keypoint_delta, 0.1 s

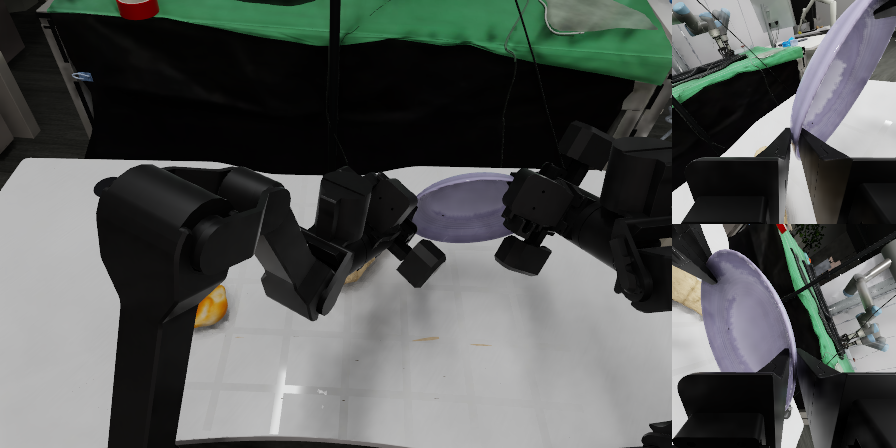R 238 444 487, -32 33 89, 40 -80 44, 5. L 104 514 505, 62 27 74, 69 25 -68, 6. Camera 668, 0 73 68, 100 0 0

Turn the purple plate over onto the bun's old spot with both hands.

R500513489503474510499481502 L500510496496480510504481501
